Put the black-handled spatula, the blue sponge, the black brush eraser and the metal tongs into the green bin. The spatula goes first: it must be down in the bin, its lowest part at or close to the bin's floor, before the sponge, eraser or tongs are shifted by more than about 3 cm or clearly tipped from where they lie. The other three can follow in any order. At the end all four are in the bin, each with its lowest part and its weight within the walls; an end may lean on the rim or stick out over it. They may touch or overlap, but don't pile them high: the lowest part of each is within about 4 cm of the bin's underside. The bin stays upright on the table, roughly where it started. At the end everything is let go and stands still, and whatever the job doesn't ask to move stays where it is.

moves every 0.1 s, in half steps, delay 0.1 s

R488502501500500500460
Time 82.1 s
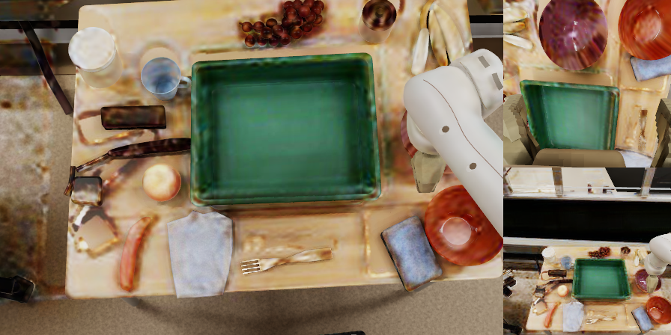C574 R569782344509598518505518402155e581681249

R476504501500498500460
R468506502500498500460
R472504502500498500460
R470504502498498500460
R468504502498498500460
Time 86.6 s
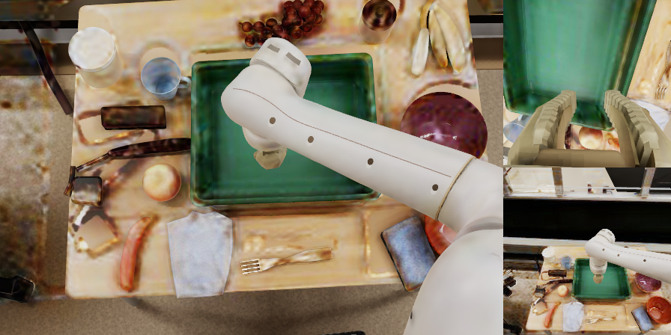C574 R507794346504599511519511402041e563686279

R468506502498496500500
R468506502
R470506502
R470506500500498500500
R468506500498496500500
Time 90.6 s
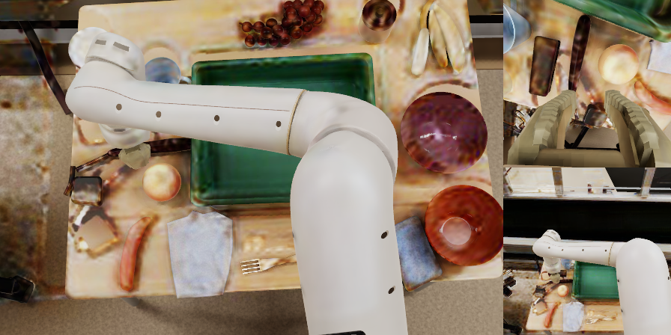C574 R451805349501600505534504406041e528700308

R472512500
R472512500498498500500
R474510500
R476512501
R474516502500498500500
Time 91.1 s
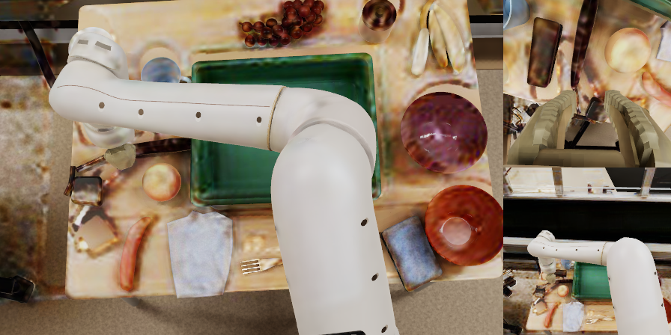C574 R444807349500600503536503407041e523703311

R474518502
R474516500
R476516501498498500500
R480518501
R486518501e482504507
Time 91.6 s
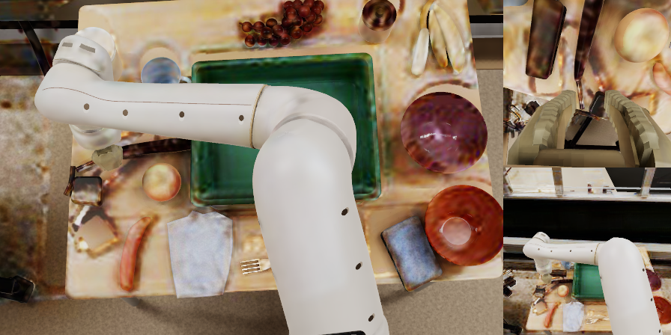C574 R438811349500600503537502407041e518706314

R488518501e484502505
R488516501
R488514499500498500500
R490514501
R492512502
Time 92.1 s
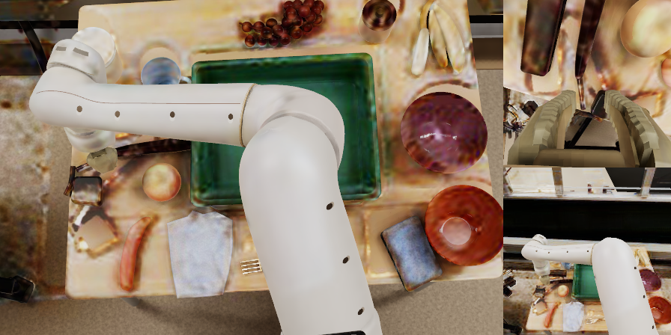C574 R435815349500600502538502407041e514708315

R494510502
R494510502
R494510502
R496512500498500500500
R498512500
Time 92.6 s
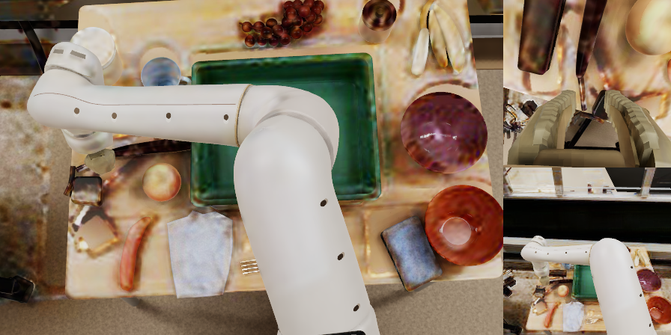C574 R434817349500600502538502408041e513709316

R500512500
R498510500
R498510502500498502500
R498512502
R500512502
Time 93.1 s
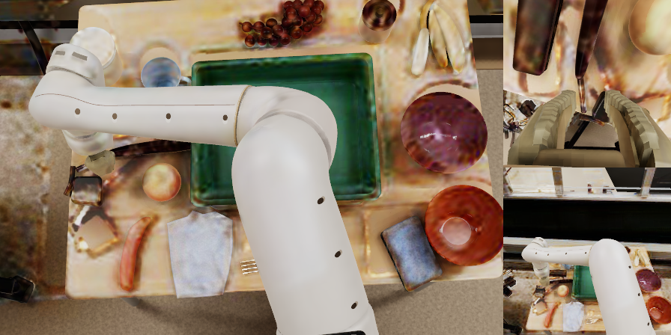C574 R433820349499600501539501408041e513711317

R502510502
R502506502
R502504502
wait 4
R498504502
R498506502
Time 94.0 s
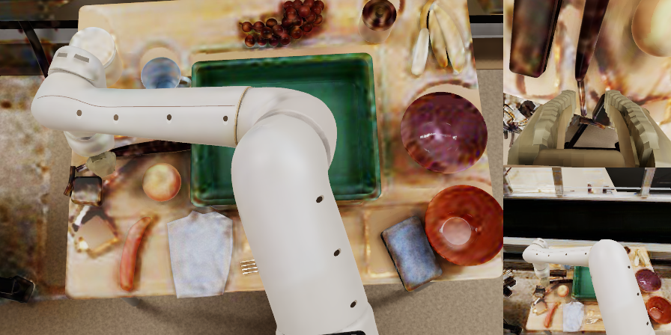C574 R434822349499600501539501408041e512712317

R496508502
R494508502
R494510502
R494510500
R494510500
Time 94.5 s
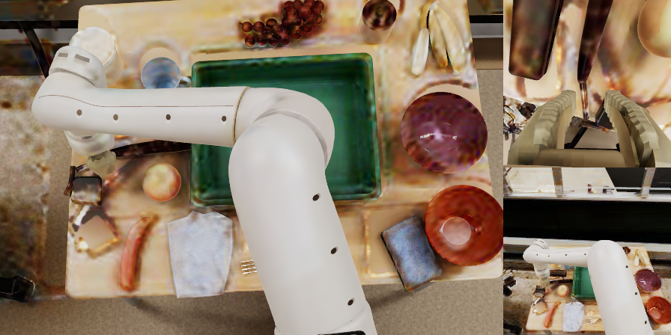C574 R433824350499600501538502408041e512713318

R494508500
R496510500
R496510500
R496510498
R496510498
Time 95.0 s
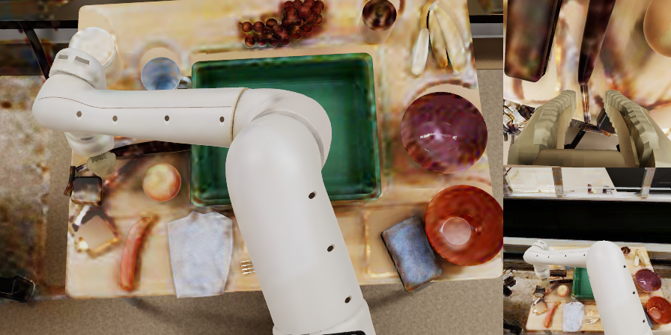C574 R433826350499600501539502408041e511715318

R498510498
R498510498
R498510498
R498510498
R498510498
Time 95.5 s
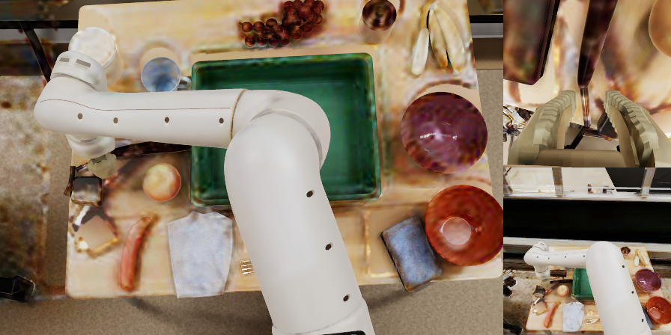C574 R433828350499600501539502408041e510716319

R498510498
R496510498
R496510498
R496510500
R498510500
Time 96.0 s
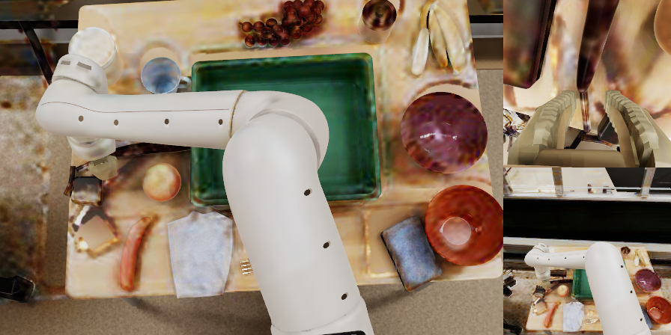C574 R432831350499600501539502408041e510717319

R498510498
R498512498
R500500500
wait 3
R500500500500500500460
R500498500500500500460
R498496498500500500474
